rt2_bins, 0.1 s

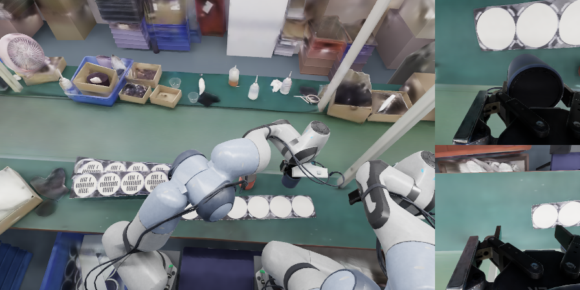R 244 -547 263, 1 1 -100, 1 100 1, 88. L 415 -337 152, -3 -2 -100, -2 100 -2, 79. Camera -90 22 1123, 55 0 -83, 5 -100 3

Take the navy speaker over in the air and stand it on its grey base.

0 128 128 128 128 128 128 0 128 129 121 128 128 128 143
